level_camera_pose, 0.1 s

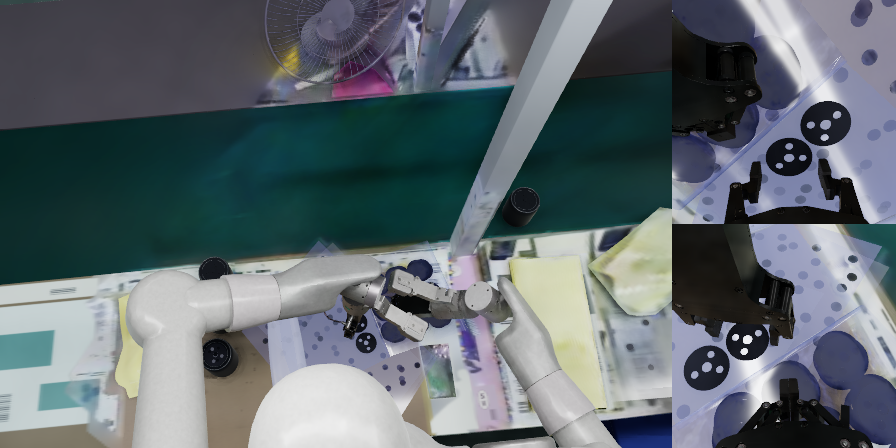R 90 1268 345, -73 67 15, 20 0 98, 0. L 21 1265 318, 0 100 1, -39 0 -92, 54. Camera 1293, -2 92 40, 100 2 0
R523817336427567515520500598000 L505816329500600501461500408054

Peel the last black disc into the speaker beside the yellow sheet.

R523818336428567515520500598000 L506820329500600500461500408053
